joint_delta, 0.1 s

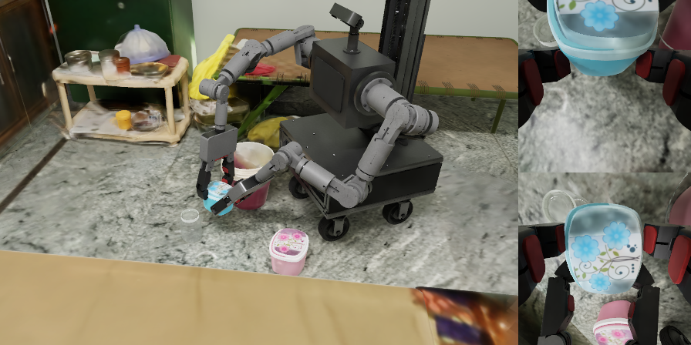R joints -11 105 143 22 -64 61 96, 547 -95 213, 13 4 -99, -86 -48 -13, 102. L joints -109 -95 145 -90 -14 65 8, 520 -32 168, 33 -54 -78, -91 -41 -10, 82. Camera 911 1474 1402, -28 -78 -56, -94 34 0

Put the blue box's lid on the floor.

R510496503507501507499484 L499501502500500500499484
